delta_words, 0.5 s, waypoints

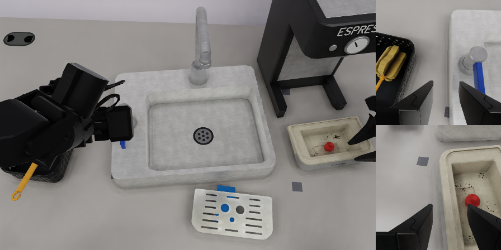R 375 635 320, -68 73 -7, -7 3 100, 40. L -197 536 330, -5 80 60, 100 0 8, 30. Camera 710, 0 85 52, 100 0 0

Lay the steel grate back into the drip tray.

R left 77 up 22 near 45 tipnear 3 cw 34 tipright 9 open 1 L right 0 open 1
